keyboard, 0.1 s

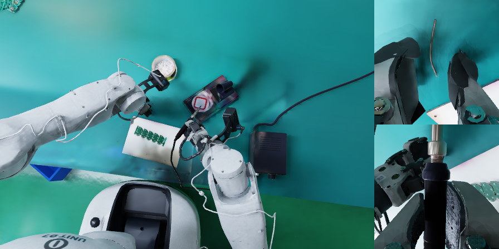R 10 798 137, -38 69 61, 32 72 -62, 14. L -148 932 224, 9 99 7, 66 0 -75, 18. Camera 945, 0 99 17, 100 0 0

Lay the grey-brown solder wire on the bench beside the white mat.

R> d5 f1 w13 k1 e4 x14 L> a8 r16 s2 i1 z40
